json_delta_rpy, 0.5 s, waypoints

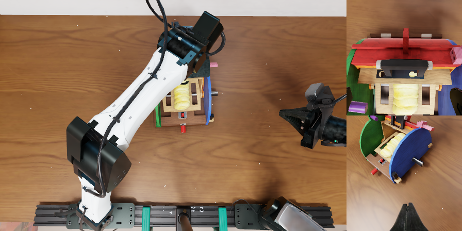R 255 -244 232, 50 69 -53, 72 -67 -20, 0. L 414 12 191, 44 4 -90, 7 -100 -2, 91. Camera 63 34 786, 32 0 -95, 1 -100 0

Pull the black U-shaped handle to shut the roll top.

{"right": {"position": {"x": 0.1, "y": 0.0, "z": 0.0}, "rotation": {"roll": -0.1, "pitch": 0.0, "yaw": 0.0}}, "left": {"position": {"x": 10.7, "y": -1.2, "z": -11.5}, "rotation": {"roll": -1.4, "pitch": 1.3, "yaw": -0.8}}}
